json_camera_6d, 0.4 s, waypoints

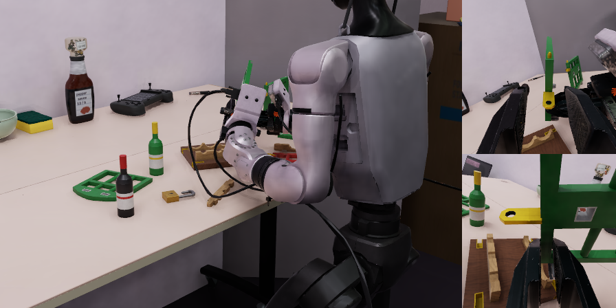R 20 -81 1393, -99 -6 9, 11 -57 81, 10. L 21 -105 1304, 4 -57 82, 96 26 14, 31. Camera 466, 0 -95 -32
{"right": {"position": [0.020, -0.081, 1.393], "rotation": [-0.005, -0.820, -0.573, 0.112, -0.570, 0.814], "gripper": 0.010}, "left": {"position": [0.021, -0.105, 1.304], "rotation": [0.291, -0.783, -0.550, 0.956, 0.259, 0.136], "gripper": 0.031}}

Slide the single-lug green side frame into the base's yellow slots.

{"right": {"position": [0.024, -0.073, 1.381], "rotation": [0.026, -0.794, -0.607, 0.084, -0.604, 0.793], "gripper": 0.000}, "left": {"position": [0.036, -0.110, 1.311], "rotation": [0.301, -0.746, -0.595, 0.950, 0.291, 0.116], "gripper": 0.030}}
